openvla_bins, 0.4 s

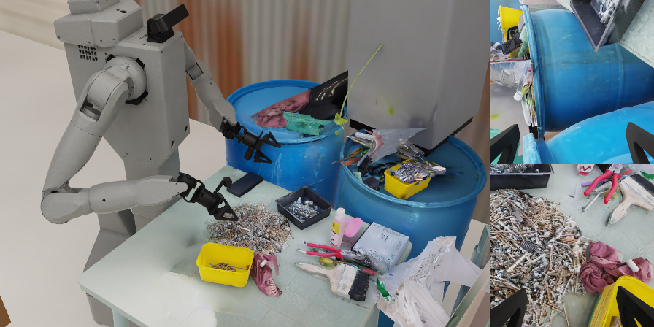R -47 182 1776, 77 51 37, 25 29 -92, 76. L 122 -42 2107, 87 49 -6, -35 69 64, 89. Camera 1317, 0 -83 -56

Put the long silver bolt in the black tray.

132 120 149 108 76 127 174 128 128 128 128 128 128 252
